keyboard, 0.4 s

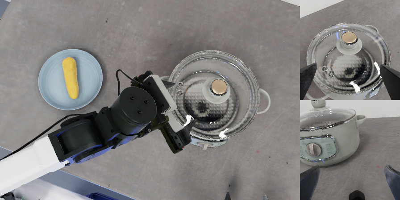R 232 685 -73, 8 22 97, 98 14 -11, 88. L 65 553 131, 72 57 40, 49 -1 -87, 87. Camera 804, 0 97 25, 100 0 0

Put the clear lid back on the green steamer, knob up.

L> a3 r1 s2
